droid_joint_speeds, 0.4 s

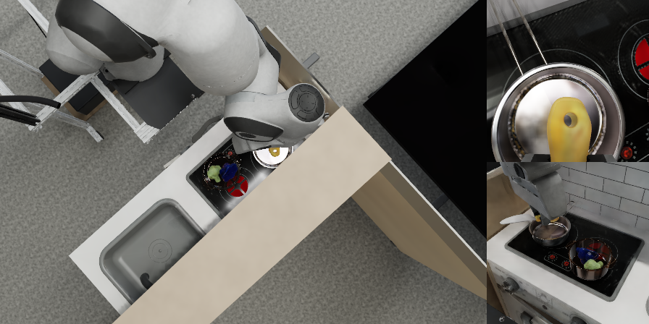R joints 28 14 -12 -153 -27 160 112, 377 99 64, -1 -22 -98, -42 -89 20, 19. Camera 418 -10 1217, -4 2 -100, 67 74 -1

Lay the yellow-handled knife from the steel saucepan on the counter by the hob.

[-0.15, -0.02, 0.07, -0.08, 0.22, 0.16, -0.62, 1.00]
